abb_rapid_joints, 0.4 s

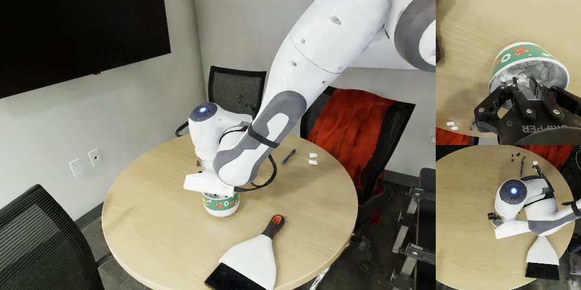R joints 25 58 -18 -88 -4 148 90, 707 77 51, 13 -26 -96, 95 31 4, 33. Camera 311 581 587, 53 -69 -48, -82 -57 -10
MoveAbsJ [25.1,58.1,-18.0,-87.8,-3.6,147.7,89.7], vmax, fine, tool0;
g_MoveTo 32.6;

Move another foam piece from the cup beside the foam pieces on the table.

MoveAbsJ [24.4,59.6,-17.3,-86.8,-3.2,147.9,89.4], vmax, fine, tool0;
g_MoveTo 26.8;
